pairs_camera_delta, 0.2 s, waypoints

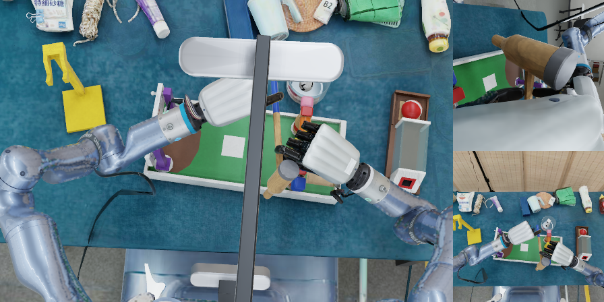R 97 2 1043, -86 0 52, -48 -38 -79, 11, tips -5 99 109, -22 107 140, -25 79 89, -39 79 74, -58 82 68. L 76 -94 1064, 67 8 74, 72 -33 -61, 40, tips 4 92 125, 24 125 145, 24 77 86, 39 75 74, 56 75 66. Camera 1244, 0 -28 -96

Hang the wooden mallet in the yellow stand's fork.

R: position x=+1 y=-1 z=+1 rotation rx=+0.3 ry=-0.1 rz=+0.4 grip=-11 thumb thumb_x=+0 thumb_y=+0 thumb_z=+0 index index_x=+0 index_y=+0 index_z=+0 middle middle_x=+0 middle_y=+0 middle_z=+0 | L: position x=+0 y=+0 z=+0 rotation rx=+0.0 ry=+0.0 rz=+0.1 grip=+7 thumb thumb_x=+0 thumb_y=+0 thumb_z=+0 index index_x=+0 index_y=+0 index_z=+0
